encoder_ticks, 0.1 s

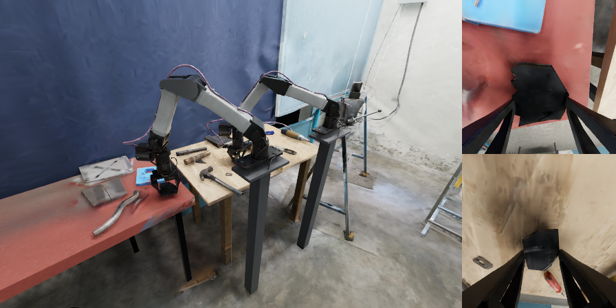R joints 48 160 105 -35 -1 36, 303 102 24, -2 1 -100, 20 -98 -1, 50. L joints 46 146 80 -23 0 60, 270 523 46, -1 1 -100, -24 -97 0, 73. Camera -487 746 646, 69 -52 -50, -60 -80 0
2594,3864,3241,1647,2036,2460,50,2571,3711,2953,1782,2043,2732,73

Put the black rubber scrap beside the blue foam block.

2600,3878,3241,1650,2045,2460,7,2570,3731,2963,1783,2047,2738,32
